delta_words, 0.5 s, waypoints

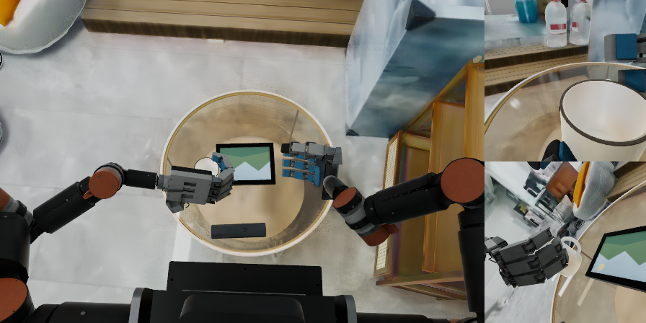R 119 1035 428, -99 -2 14, 1 -100 -1, 138, tips -101 -34 149, -161 -197 130, -132 -215 128, -105 -236 123. L -126 1114 408, 2 51 86, 96 -25 12, 54, tips -101 55 141, -114 139 143, -82 147 140, -41 136 123. Camera 1236, -1 93 37, 100 1 0

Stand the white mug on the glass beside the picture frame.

R down 1 near 1 tipaway 0 open 4t500499500i500500500m500500500r500500500 L left 70 down 15 away 70 ccw 9 close 3t500501500i500500500m499501500
